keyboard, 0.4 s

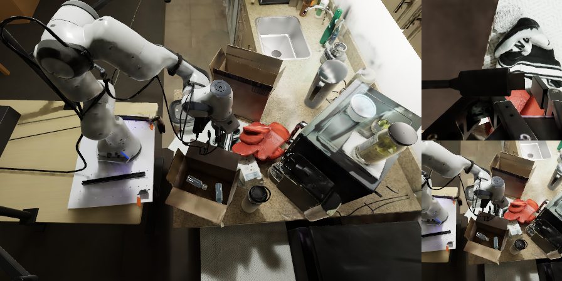R 39 901 479, 1 100 1, 11 -1 99, 39. Camera 1128, 0 89 45, 100 0 0

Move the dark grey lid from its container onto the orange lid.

-
